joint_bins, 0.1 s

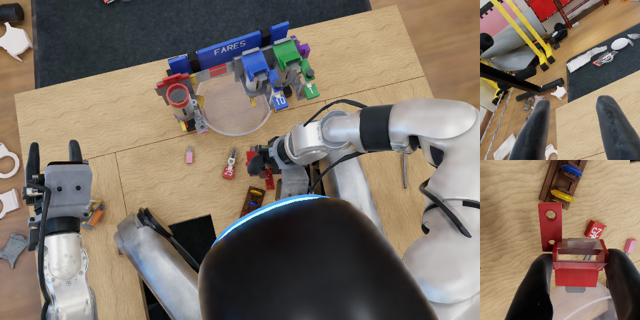R joints -71 -51 87 3 -30 -13 28, 238 -62 247, 10 39 -92, 27 88 40, 38. L joints -8 55 12 -24 -18 22 -4, 343 231 429, 98 -12 -17, -19 -81 -55, 39. Camera 118 34 942, 21 -9 -97, -38 -92 0

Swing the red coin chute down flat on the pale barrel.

133 124 124 123 130 133 120 0 124 128 118 130 141 120 131 113
